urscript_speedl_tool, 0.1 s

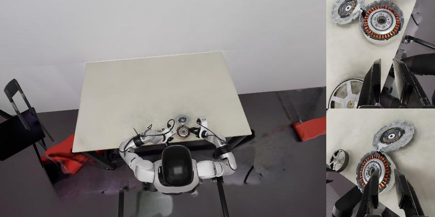R 160 1066 426, -65 54 53, 76 52 40, 24. L 33 1047 363, 55 78 29, 47 0 -88, 17. Camera 1114, -2 88 48, 100 2 0

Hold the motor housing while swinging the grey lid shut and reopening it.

speedl(in_tool([0.043, 0.040, 0.026, 0.00, 0.21, 0.67]), a=5) # right
rq_move(151) # right
speedl(in_tool([0.059, 0.048, 0.060, -0.19, 0.21, 0.17]), a=5) # left
rq_move(200) # left
